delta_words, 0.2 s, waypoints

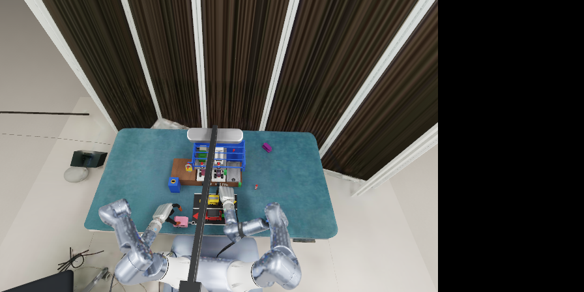R -9 1233 483, -70 71 2, 2 -1 100, 40, tips -23 94 112, -39 127 134, -34 77 77, -48 82 64, -65 80 58. L -204 1198 374, 71 70 -4, 2 3 100, 57, tips -4 90 127, 11 135 149, 13 82 72, 32 78 72, 49 80 66. Camera 1273, 0 82 57, 100 0 0

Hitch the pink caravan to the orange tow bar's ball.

R right 0 close 15t500500500i500500500 L left 9 down 6 near 4 tipaway 1 tipright 1 open 8t500501499i500500500
